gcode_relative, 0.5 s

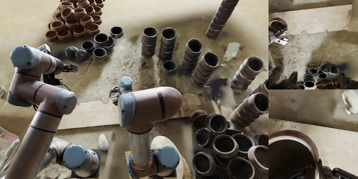R 398 40 121, -3 17 -98, -22 96 17, 9. L 375 286 578, 52 -2 -86, 1 100 -1, 87. Camera -131 -41 1221, 52 -2 -85, -1 -100 2

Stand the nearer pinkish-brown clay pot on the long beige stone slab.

T1 G91 G1 X0.0 Y-0.3 Z-17.5 A0.0 B0.0 C0.0 S0.1
